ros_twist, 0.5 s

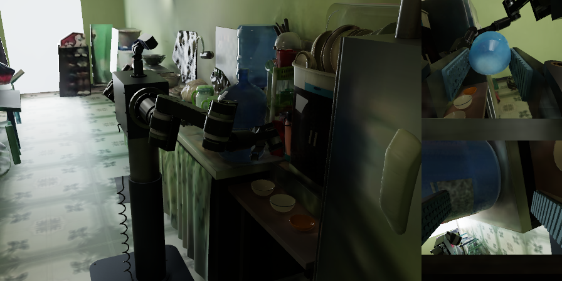R 488 -130 245, 24 79 -56, -21 -52 -83, 83. L 299 124 321, -1 -99 15, -98 -2 -21, 43. Camera -332 -1656 908, 35 87 -34, 93 -37 0

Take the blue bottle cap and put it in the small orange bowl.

right_twist: {linear: {x: -0.311, y: 0.351, z: 0.194}, angular: {x: 0.04, y: -0.24, z: 0.92}}
right_gripper: {position: 0.084}
left_twist: {linear: {x: 0.000, y: 0.000, z: 0.000}, angular: {x: 0.00, y: 0.00, z: 0.00}}
left_gripper: {position: 0.038}
